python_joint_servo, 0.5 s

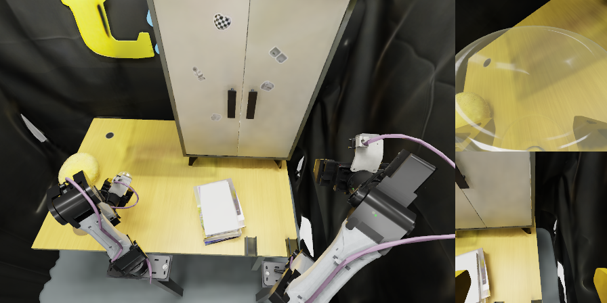R joints -41 58 102 -86 -33 -25, 188 -305 619, 83 -1 -56, -1 -100 0, 94. L joints 44 107 15 58 34 53, 298 415 208, 88 6 -47, -19 -87 -46, 60. Camera -140 -31 1123, 57 2 -82, 5 -100 2
right.servo_j([-0.717, 1.008, 1.784, -1.501, -0.568, -0.445])
right.gripper.move(0.094)
left.servo_j([0.761, 1.873, 0.267, 1.006, 0.601, 0.922])
left.gripper.move(0.060)

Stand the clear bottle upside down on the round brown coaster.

left.servo_j([1.003, 1.977, 0.359, 1.051, 0.775, 0.805])
left.gripper.move(0.055)
